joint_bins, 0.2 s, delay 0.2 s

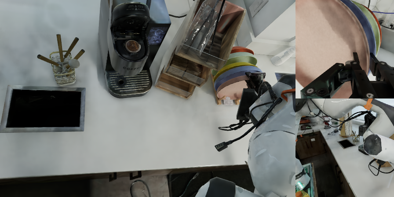R joints -3 28 -38 -103 108 145 -37, 664 -435 199, 86 -14 -50, 52 21 83, 23. Camera 300 201 864, 36 -27 -89, -10 -96 25

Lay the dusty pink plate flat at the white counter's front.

128 128 128 128 128 127 128 0
